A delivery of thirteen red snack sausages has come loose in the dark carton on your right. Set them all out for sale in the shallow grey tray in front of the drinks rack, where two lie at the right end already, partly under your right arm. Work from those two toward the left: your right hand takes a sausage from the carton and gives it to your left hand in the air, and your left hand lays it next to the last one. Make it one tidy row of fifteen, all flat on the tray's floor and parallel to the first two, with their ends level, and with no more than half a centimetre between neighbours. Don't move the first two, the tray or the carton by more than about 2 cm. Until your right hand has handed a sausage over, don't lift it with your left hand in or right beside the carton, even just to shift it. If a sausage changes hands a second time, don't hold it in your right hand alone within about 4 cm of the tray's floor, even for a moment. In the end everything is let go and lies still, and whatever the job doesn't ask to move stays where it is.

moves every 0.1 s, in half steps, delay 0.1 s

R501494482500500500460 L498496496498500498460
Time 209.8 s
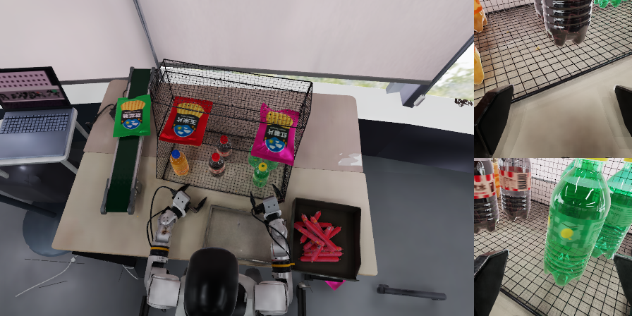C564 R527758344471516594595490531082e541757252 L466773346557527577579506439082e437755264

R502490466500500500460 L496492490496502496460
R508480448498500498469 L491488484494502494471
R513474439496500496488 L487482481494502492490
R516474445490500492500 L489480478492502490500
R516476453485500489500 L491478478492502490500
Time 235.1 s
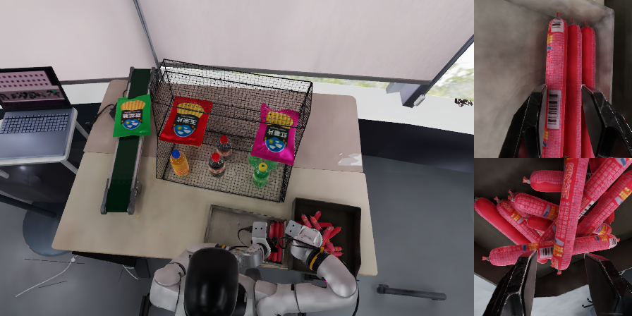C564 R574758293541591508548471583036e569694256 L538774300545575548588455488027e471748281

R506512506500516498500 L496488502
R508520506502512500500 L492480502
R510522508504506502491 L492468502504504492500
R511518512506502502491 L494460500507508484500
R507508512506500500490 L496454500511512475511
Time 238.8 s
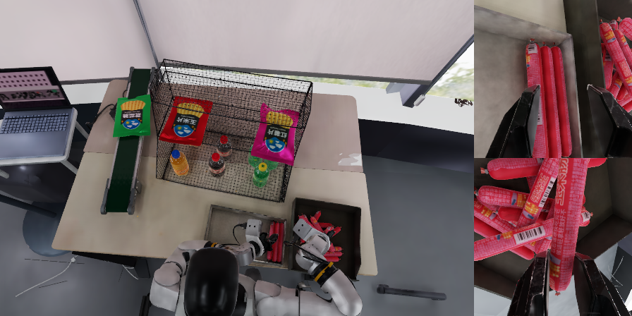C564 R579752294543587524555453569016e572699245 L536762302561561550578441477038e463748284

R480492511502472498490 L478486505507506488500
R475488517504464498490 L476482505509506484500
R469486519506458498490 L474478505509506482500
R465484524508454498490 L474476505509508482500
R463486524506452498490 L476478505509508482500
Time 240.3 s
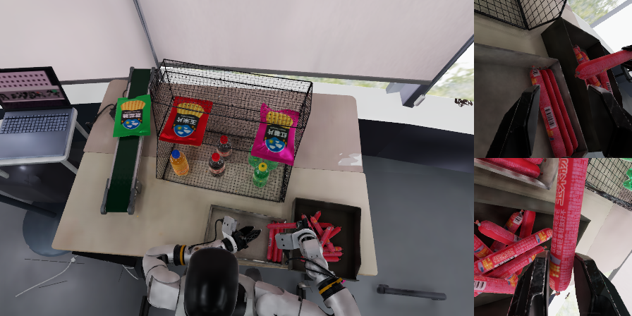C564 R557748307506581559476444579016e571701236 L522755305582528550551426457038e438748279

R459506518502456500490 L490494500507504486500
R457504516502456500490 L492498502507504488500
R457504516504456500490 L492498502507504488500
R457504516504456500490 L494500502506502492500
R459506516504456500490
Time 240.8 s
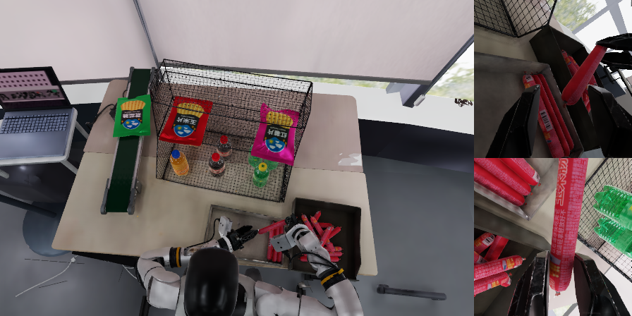C564 R548749311487579559449443564016e571699241 L520754305586516548542423451038e435748276

R461504516504456500490
R463504514504456502490
R462504512504456502490
R462504512504458500490
R464504512504458500490
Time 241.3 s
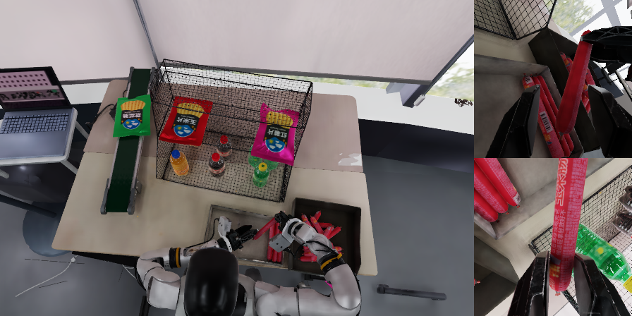C564 R539751314468578553429443540016e571696250 L520754305586515548541423450038e434748276

R468502511504460502490
R480498507502474502490
R484498507502478502490
R482498505502478502490
R482500507502478502490
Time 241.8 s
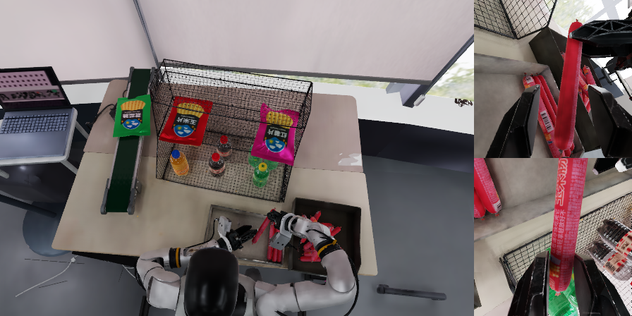C564 R533752316455578544420443518016e569694258 L520754305586515548541423451038e434748276

R490498504502486502490
R490498504502486502490
R488498505502482502490
R486500505502480502490
R488498505502482502490
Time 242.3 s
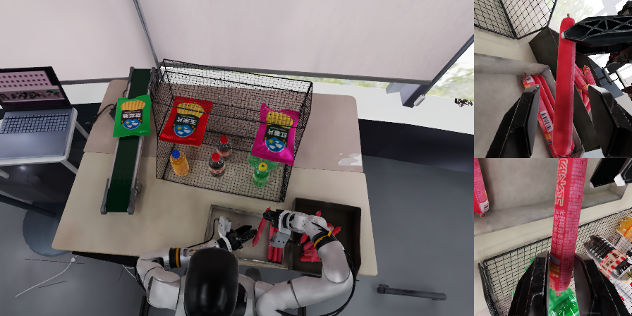C564 R529753316449578537418444504016e567693263 L520754305586515548541423451038e434748276

R494494504502492502490
R498492504
R500492504
R498492506
R498492506
R498492504
R498492504
R498494504
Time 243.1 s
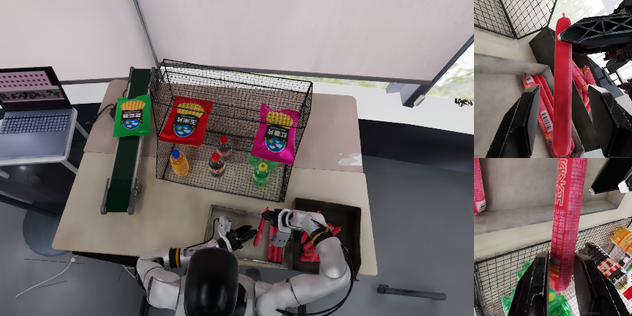C564 R528753316447578534417444499016e565693265 L520754305586515548541423451038e434748276

R498496504
R498496502
hold
hold
hold
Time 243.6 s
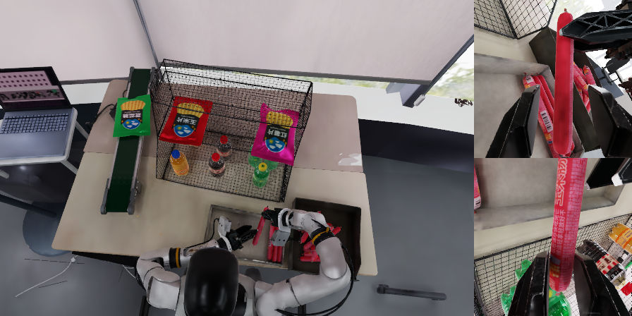C564 R528752317446577535418443499016e565693265 L520754305586515548541423451038e434748276

hold
L510500506500502502500
L521502511502506502500
L529504517502508504500
L531504519500508504500
L527504517500504502490
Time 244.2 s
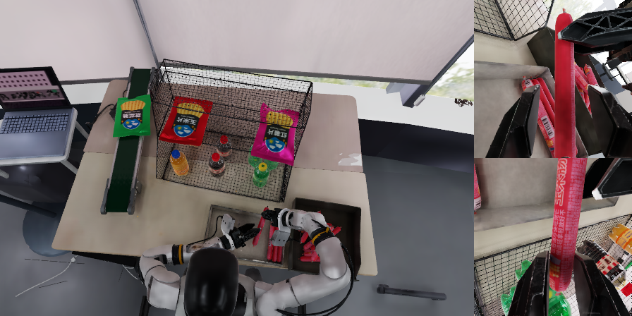C564 R528753316446577535418443499016e565693265 L523755307588516546541425447038e437748278

L523504515498502500490
L515502511498500500476
L506498508500500500480
L502496504500500500490
L500498506500498500494
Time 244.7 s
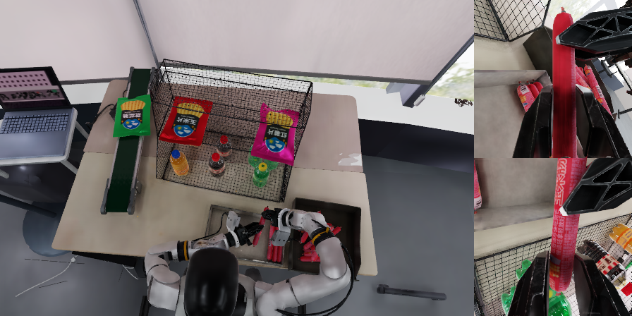C564 R528753317447577535418443499016e565693265 L527755308589516544540425447016e440748281

L500498506500498500494
L500498506498498500494
R500500500500498500514 L498500506
R500500500500498500509 L500498504
R500500500500500500505
R504502502 L502496498
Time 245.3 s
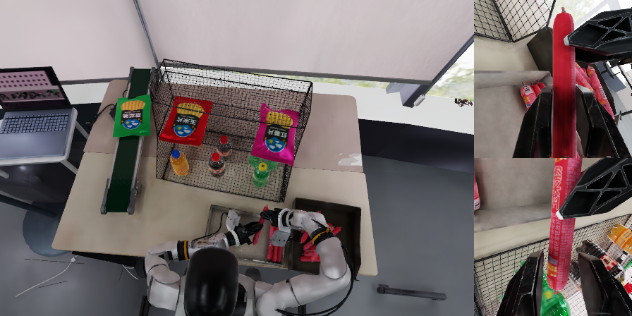C564 R528752316446577534418443499025e565693265 L527756309588517545541425448016e440748281

L502496498
L502496498
R516488493500502498511 L502496498
R529474487500504496511
R549476478496514490506 L500500498498498504490
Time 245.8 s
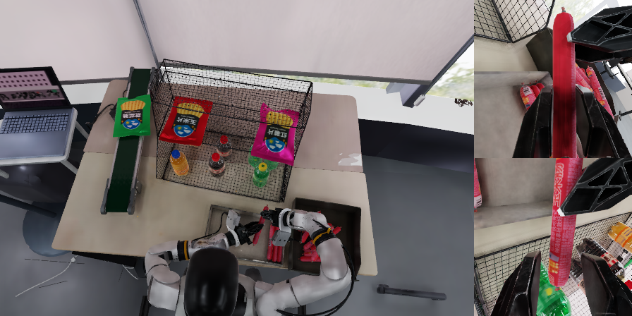C564 R529751316447577536418443500032e566693263 L527756309588517545541425448016e440748281

R559486471491522486500 L498504496496496510490
R564492463489526484500 L498512492491492518504
R564496459487526487500 L497518488487488525500
R541500470492516490500 L499514488491492518490
R539502468492514492500 L498516490491492518490
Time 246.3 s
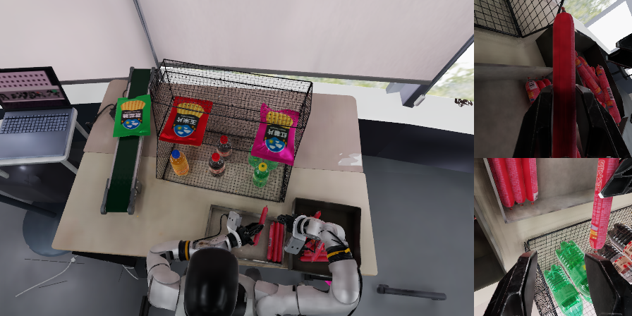C564 R544748310463583541414453517035e570696252 L527756308583527548550427454015e442748282

R548502464492518490500 L498520490491490520504
R550502464494518490500 L499518488491492520500
R550502464493516488500 L500520490491492520490
R556504459491518488500 L500522490489490523490
R556504459491520488500 L501522488489490523504
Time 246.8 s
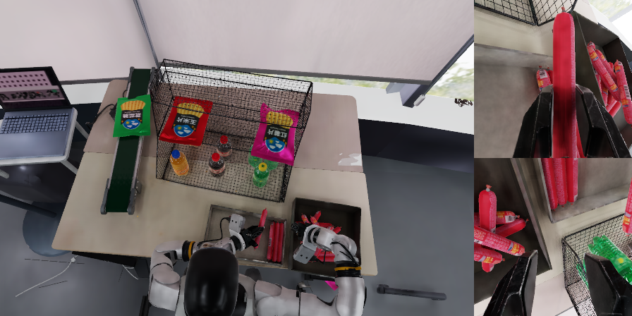C564 R556748303476588542414461532035e572700243 L527759307575541552563432463015e446749283

R558508457491520488500 L500526490489490525500
R560508455491522486500 L500530490487488529490
R556508459491520486500 L500528492487488527490
R560510459489522484500 L502532492487488529504
R558512461489522484500 L500534492487486531500
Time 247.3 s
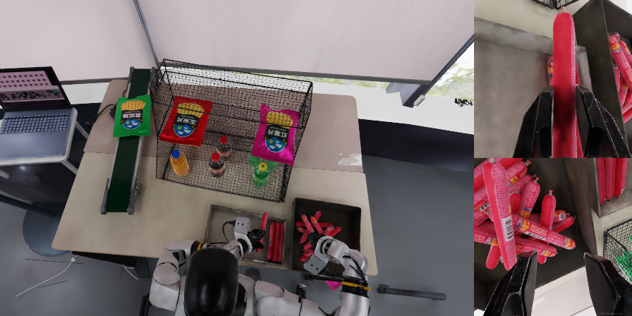C564 R569749294491591540417471548035e571703235 L528763305562557553576440475015e454749284

R550510466491520486500 L502530492489488527490
R529506481494510490500 L502538494491490522490
R514504489496504496500 L502544494493492518504
R504504494 L504540494493494516500
R502504494 L502534496496496510490
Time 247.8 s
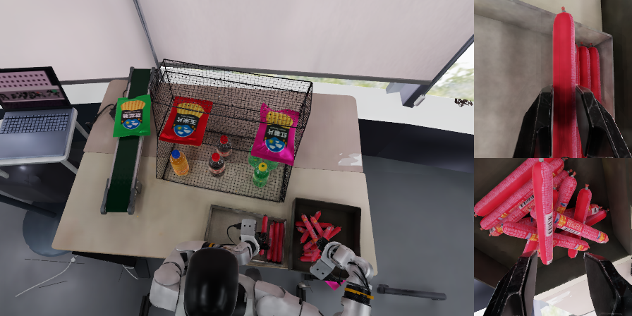C564 R577750290501592538421477557035e571704232 L530769303549570553586451485015e462749283

R500504494 L502528496498498506490
R500504494 L504526496500500504504
L506520498
L504520496502500502490
L504520496
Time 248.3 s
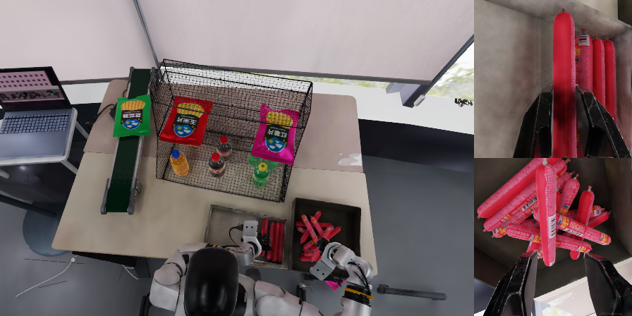C564 R577751289501593537421478558035e571704232 L530774303545572552588454487015e464750282

L504518496502500502504
L504512496
L502508496500502502490
L500506496
L500504496500502502504
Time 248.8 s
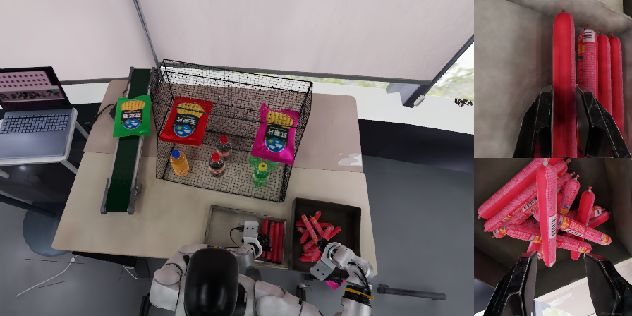C564 R577751289501593537421478558035e571703232 L531776303545572553588454487015e464750281

L500506496
L500506496500500502490
L498504496
L500502496500502502504
hold
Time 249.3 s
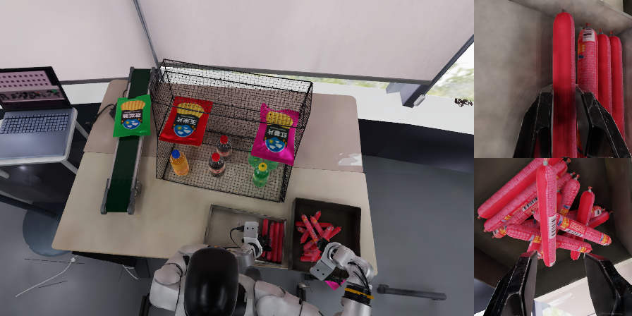C564 R577751289501593537421478558035e571703232 L531776303545572553588454487015e464751281

L500504498500500502490
L500502498
L498502498500500500504
hold
L498502498500500500490
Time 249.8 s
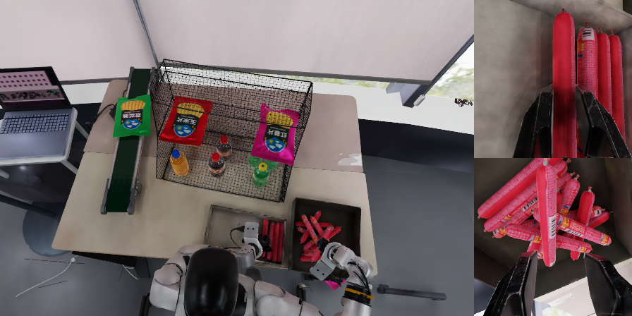C564 R577751289501593537421478558035e571703232 L531776303545572553588454487015e464751281

hold
L498502500500500500504
R511504514504500498500 L498500494
R521508525506500496500 L499496488500498502490
R534518534508500492500 L500496490500498502506
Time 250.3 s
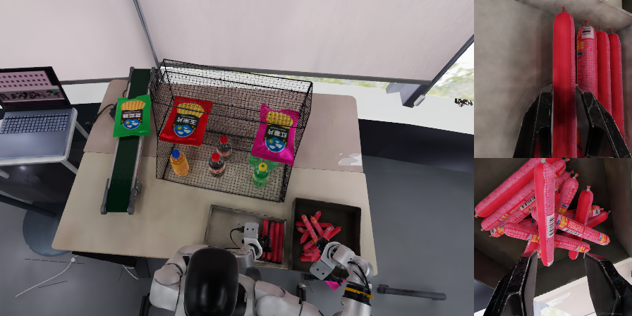C564 R577751291501592538421478557035e571704233 L531776302545572553588454487015e464751280

R540528540510502492500 L500496496
R538538538512502489500 L502496500500498498514
R534546534513502487500 L502494500500498498505
R525548527513500487500 L502496502
R517546525513500487500 L502496502
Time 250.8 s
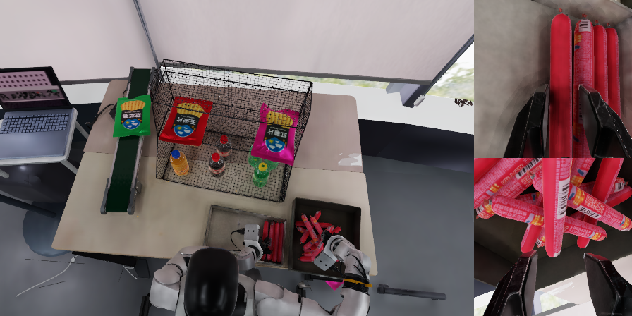C564 R584758299507588546420478555035e572704238 L531776301545572553588454487022e465751280

R511540520508500492500 L504492502
R507534518 L506488502
R505528516502500498492 L510486502502500500507
R507524512502500500492 L516484501502500498507
R506514506500502500489 L516488503502500498505
